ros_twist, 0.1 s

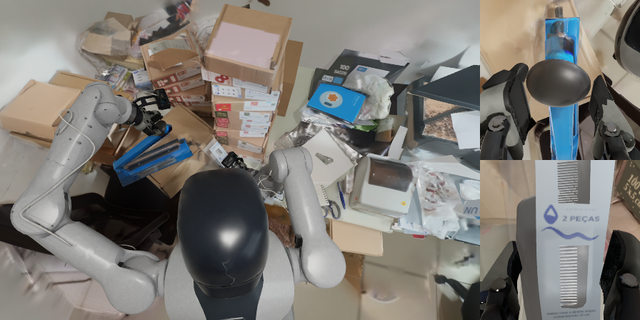R 466 6 98, 65 67 -35, 72 -70 -1, 71. L 500 218 416, 14 -38 -91, -94 -35 0, 48. Camera 24 -40 1273, 35 -2 -94, -9 -100 -1

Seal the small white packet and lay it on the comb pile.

right_twist: {linear: {x: -0.020, y: -0.022, z: 0.047}, angular: {x: 0.00, y: 0.00, z: 0.00}}
right_gripper: {position: 0.055}
left_twist: {linear: {x: 0.000, y: 0.000, z: 0.000}, angular: {x: 0.00, y: 0.00, z: 0.00}}
left_gripper: {position: 0.030}
